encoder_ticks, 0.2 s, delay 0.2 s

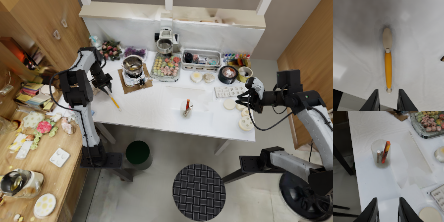R joints 12 59 61 -55 -42 -41, 215 -236 264, 30 76 -58, 93 -37 0, 22. L joints 6 129 109 -87 10 -30, 369 413 71, -27 -20 -94, 61 -79 -1, 19. Camera -192 50 933, 46 3 -89, 3 -100 -2
2185,2714,2743,1426,1565,1584,22,2120,3519,3293,1056,2157,1707,19

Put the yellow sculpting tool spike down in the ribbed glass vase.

2185,2714,2743,1426,1565,1584,21,2113,3507,3196,1145,2159,1700,30
